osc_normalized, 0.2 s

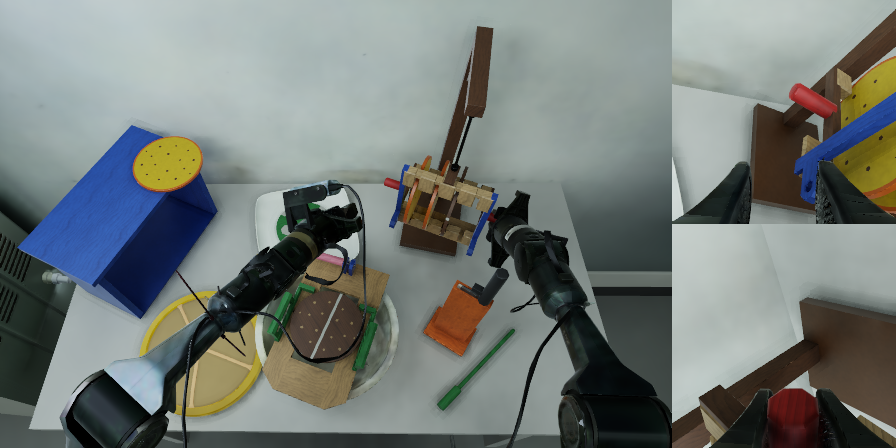R 458 -310 189, 74 -4 -68, -64 29 -71, 17. L 435 -9 256, 76 -47 -44, -20 -82 53, 26. Camera -2 -11 944, 51 2 -86, 0 -100 -2

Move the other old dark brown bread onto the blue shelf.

[0.000, 0.000, 0.000, 0.000, 0.000, 0.000, 1.00, -0.055, -0.148, 0.003, 0.127, -0.006, -0.053, 0.48]
